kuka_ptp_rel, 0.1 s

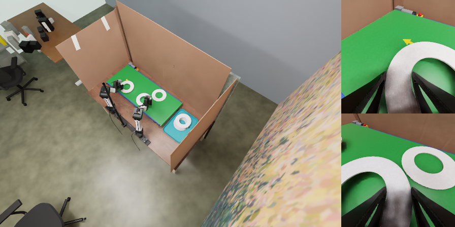R joints 30 106 51 18 -4 -2, 414 2 102, 69 46 -56, 55 -83 0, 49. L joints 33 90 31 21 1 -1, 331 462 90, 69 41 -60, 53 -85 3, 51. Camera -278 -984 2001, 34 30 -89, 66 -75 0

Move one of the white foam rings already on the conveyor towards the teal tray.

R: PTP_REL {A1 -0.05, A2 0.08, A3 -0.14, A4 0.12, A5 -0.08, A6 0.03}
R: GRIP(44.7)
L: PTP_REL {A1 -0.11, A2 -0.01, A3 -0.03, A4 0.03, A5 -0.08, A6 -0.02}
L: GRIP(46.6)
